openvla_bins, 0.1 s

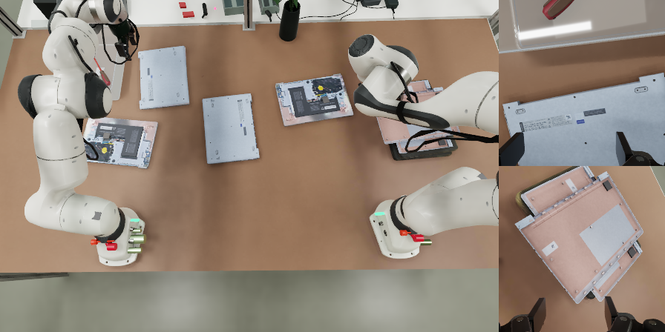R 487 -225 1065, 56 25 79, 73 29 -62, 62. L -504 -487 1279, 2 44 90, 7 -90 44, 89. Camera 1221, -1 -31 -95

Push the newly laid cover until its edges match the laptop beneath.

128 128 128 128 128 128 178 123 130 135 129 124 127 254
